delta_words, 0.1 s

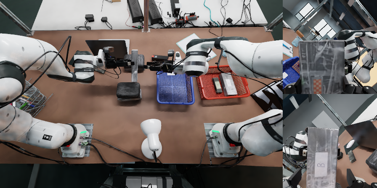R 9 655 416, -97 14 18, 22 69 68, 89. L -58 646 429, 100 -2 -1, -2 -74 -67, 73. Camera 933, -2 95 32, 100 2 0

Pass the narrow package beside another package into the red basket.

R left 8 down 9 near 6 tipright 2 open 1 L right 10 up 4 away 15 tipaway 2 ccw 3 tipright 1 close 40
